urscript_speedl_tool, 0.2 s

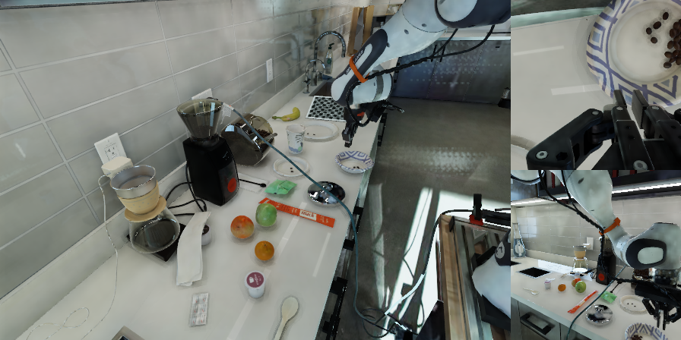R 340 509 940, 1 99 10, -59 9 -80, 14. Camera 593, -4 54 84, 100 7 0

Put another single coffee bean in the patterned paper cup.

speedl(in_tool([0.101, 0.074, 0.045, -0.19, 0.14, 0.30]), a=5)
rq_move(215)
